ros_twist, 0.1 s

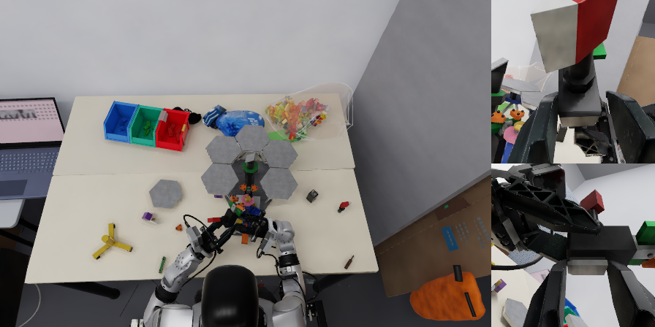R 262 -9 220, 6 90 44, 55 -40 73, 29. L 255 11 235, 59 -73 35, -80 -51 31, 36. Camera -16 -21 1102, 47 -2 -88, -1 -100 1

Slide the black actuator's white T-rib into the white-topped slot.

right_twist: {linear: {x: 0.009, y: 0.005, z: -0.002}, angular: {x: 0.04, y: 0.10, z: 0.00}}
right_gripper: {position: 0.000}
left_twist: {linear: {x: 0.003, y: 0.000, z: 0.000}, angular: {x: 0.00, y: 0.00, z: 0.00}}
left_gripper: {position: 0.036}
